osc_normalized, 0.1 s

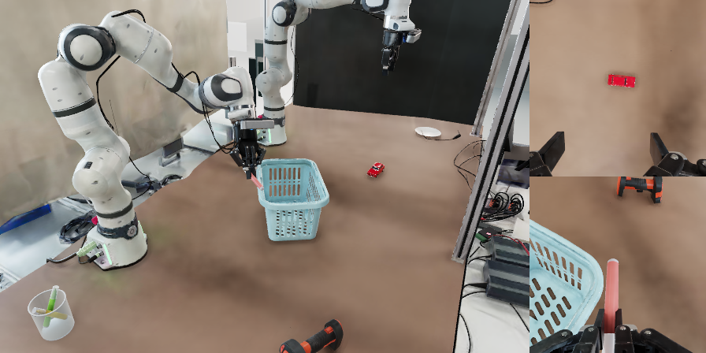R 321 -229 249, 38 -40 -84, -43 -87 22, 14. L 566 463 458, 2 -1 -100, -3 -100 1, 88. Camera 882 -1126 857, -43 75 -50, 87 49 0

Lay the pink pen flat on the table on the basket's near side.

[0.000, 0.000, 0.000, 0.000, 0.000, 0.000, 1.00, 0.000, 0.000, 0.000, 0.000, 0.000, 0.000, -1.00]
